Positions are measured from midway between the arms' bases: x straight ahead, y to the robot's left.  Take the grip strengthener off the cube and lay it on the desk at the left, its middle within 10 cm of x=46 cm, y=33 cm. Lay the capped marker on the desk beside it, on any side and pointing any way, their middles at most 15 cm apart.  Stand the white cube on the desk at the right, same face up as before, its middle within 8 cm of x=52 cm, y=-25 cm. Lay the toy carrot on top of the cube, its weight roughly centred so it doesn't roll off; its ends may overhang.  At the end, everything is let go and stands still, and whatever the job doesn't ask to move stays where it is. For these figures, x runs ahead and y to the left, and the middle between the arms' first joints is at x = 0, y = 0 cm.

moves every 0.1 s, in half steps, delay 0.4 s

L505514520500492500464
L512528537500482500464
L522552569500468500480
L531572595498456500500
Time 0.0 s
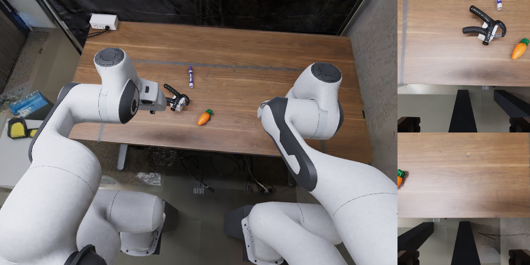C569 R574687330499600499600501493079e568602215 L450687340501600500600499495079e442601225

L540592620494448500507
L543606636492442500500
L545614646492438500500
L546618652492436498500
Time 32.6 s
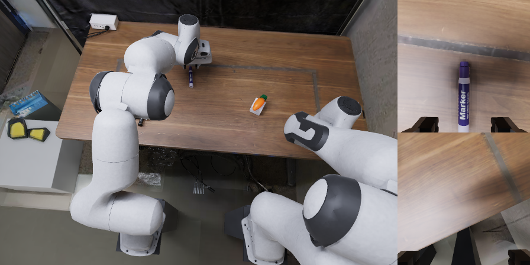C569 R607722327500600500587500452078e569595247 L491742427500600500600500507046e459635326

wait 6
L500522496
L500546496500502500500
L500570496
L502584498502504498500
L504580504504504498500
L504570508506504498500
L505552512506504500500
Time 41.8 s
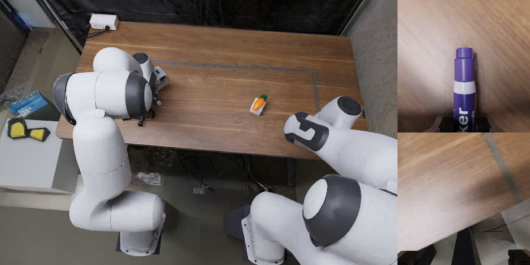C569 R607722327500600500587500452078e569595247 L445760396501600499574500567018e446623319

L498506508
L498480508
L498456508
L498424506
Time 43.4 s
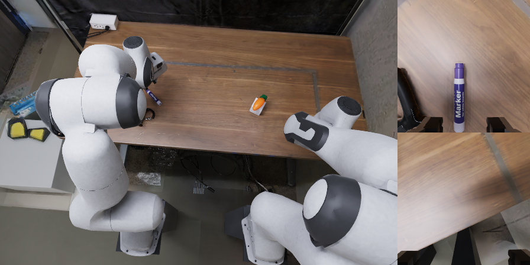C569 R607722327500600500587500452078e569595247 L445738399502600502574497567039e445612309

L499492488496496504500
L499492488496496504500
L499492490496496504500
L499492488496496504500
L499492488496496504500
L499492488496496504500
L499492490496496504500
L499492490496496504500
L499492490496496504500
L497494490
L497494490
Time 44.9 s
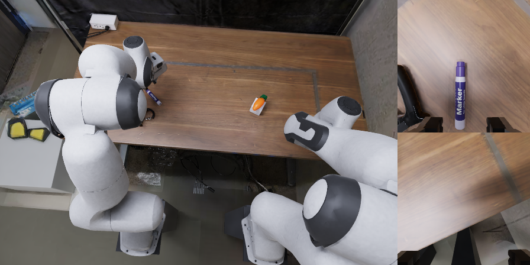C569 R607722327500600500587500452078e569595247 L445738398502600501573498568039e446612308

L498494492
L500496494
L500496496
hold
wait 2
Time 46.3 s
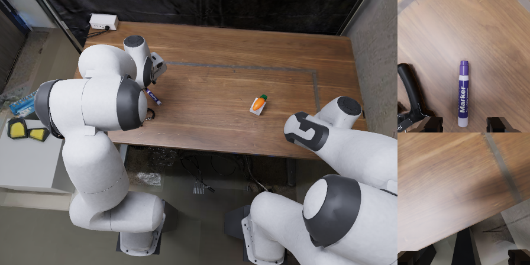C569 R607722327500600500587500452078e569595247 L444737397500600500572500569039e446611307

hold
hold
hold
hold
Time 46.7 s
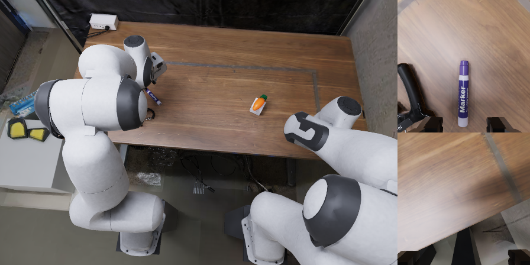C569 R607722327500600500587500452078e569595247 L444737397500600500572500569039e446611307

hold
hold
hold
hold
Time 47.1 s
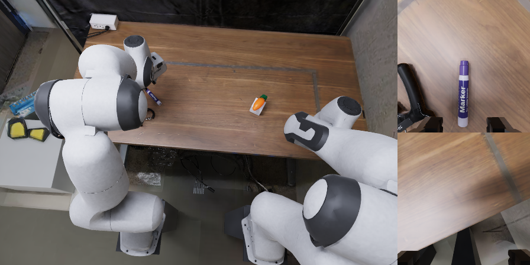C569 R607722327500600500587500452078e569595247 L444737397500600500572500569039e446611307

done
